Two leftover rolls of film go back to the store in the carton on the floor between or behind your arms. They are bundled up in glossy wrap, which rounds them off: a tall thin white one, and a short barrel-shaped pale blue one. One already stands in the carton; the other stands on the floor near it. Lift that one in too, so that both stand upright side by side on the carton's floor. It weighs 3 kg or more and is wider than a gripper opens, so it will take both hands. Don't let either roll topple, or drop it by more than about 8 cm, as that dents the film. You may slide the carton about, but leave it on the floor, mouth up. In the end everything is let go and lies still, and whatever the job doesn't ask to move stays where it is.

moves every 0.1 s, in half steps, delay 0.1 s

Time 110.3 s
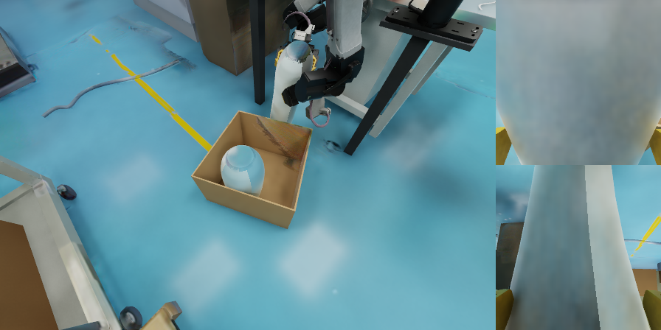C561 R532630397462564567416506447090 L532626416477528407403487520093

R494406606561542539490 L501450466453536478490
R497426598554538535490 L501466466458534478490
R503446592548534529490 L501482469467530476490
R507462578539528521490 L498494472477524475490
R510478564529524514490 L495506474483520475490
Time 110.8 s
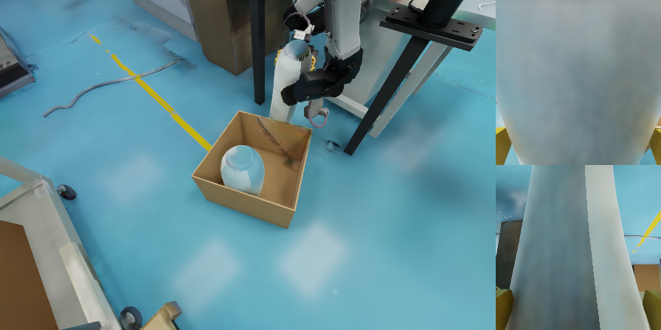C561 R531630398462561569415505448090 L532626417475523406403487522093

R510484556524520511514 L495508474487518477514
R512488549518518508505 L493512477490516477500
R512488546515518508500 L494512479493514477500
R515486546515516505500 L498514491501504486500
R515484546515518505500 L502516493501502486500
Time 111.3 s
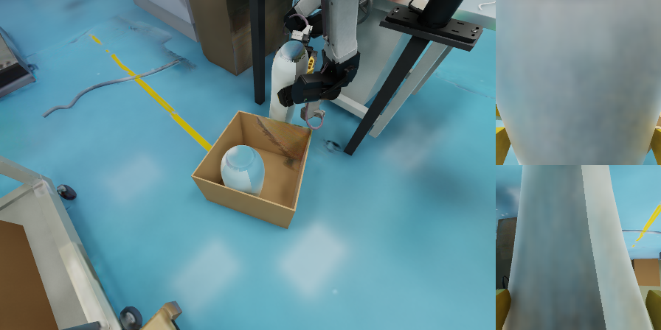C561 R529630397460559570414503448094 L530626415470519407405491529095

R518484546515518505500 L502516493501502486500
R516484547517518506500 L502514493501502486500
R518484546515516508500 L502514493501502486500
R518484546515516505500 L502516493501502486500
R519484548515516505500 L502516493501502486500
R519484548515516505500 L502516493501502486500
R519484548515516505500 L502514493501502486500
R519484548515516505500 L502514493501502486500
R519484548515516505500 L502516493501502486500
R519484548515516505500 L502516493501502486500
R519484548515516505500 L502514493501502486500
R519484548515516505500 L502514493501502486500
R500500500500500500500 L500500500500500500500
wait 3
R506506521508506500500 L505514490499500493500
R512514540514512501500 L512528484499498487500
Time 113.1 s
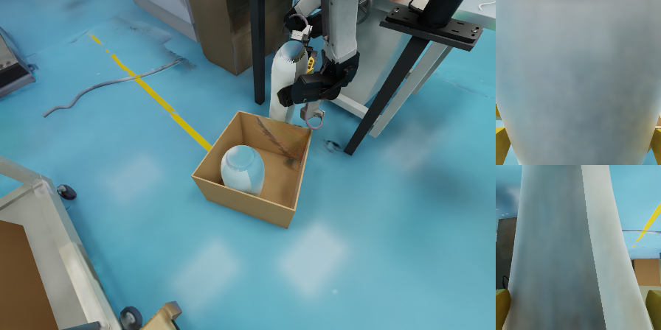C561 R529630397460559570414503449094 L530626416469519407405491529095

R516496556520516501500 L519518482498498486500
R520476569524520502500 L526506478498498480500
R500500500500500500500 L500500500500500500500
R500500500 L500500500
R500506497
